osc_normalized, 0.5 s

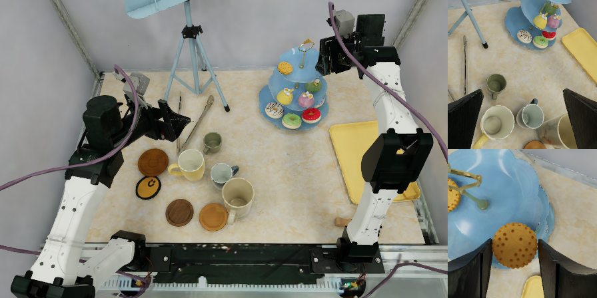R 536 -266 251, 74 32 -59, 38 -93 -3, 47. L 290 165 325, 75 -62 -25, -52 -77 37, 89. Camera -160 12 950, 49 4 -87, 1 -100 -4

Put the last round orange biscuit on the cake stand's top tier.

[0.001, -0.001, -0.016, 0.000, 0.007, 0.000, 0.04, 0.000, 0.000, 0.000, 0.000, 0.000, 0.000, -0.99]
